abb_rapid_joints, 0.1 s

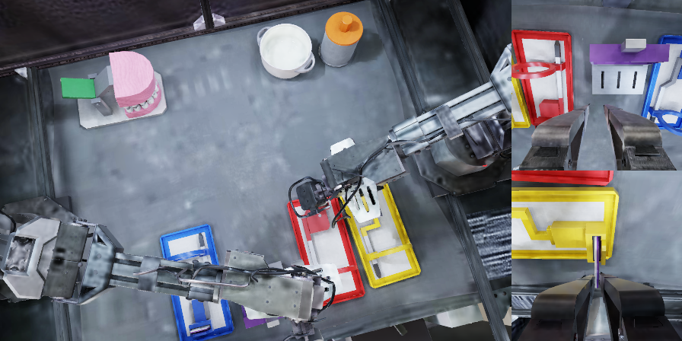R joints 7 5 27 2 86 3, -38 -241 86, 2 -49 -87, 100 5 -1, 3. L joints -21 39 -41 3 93 65, -178 -23 140, 7 0 -100, -6 100 0, 15. Camera -159 20 887, 24 -5 -97, -23 -97 -1
T_ROB_R: MoveAbsJ [6.6,5.1,27.4,2.3,85.8,3.4], vmax, fine, tool0;
T_ROB_R: g_MoveTo 2.7;
T_ROB_L: MoveAbsJ [-21.3,38.5,-40.6,2.8,93.1,64.6], vmax, fine, tool0;
T_ROB_L: g_MoveTo 14.8;

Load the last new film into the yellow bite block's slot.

T_ROB_R: MoveAbsJ [6.6,5.2,28.2,2.5,85.4,3.3], vmax, fine, tool0;
T_ROB_R: g_MoveTo 0.0;
T_ROB_L: g_MoveTo 16.0;
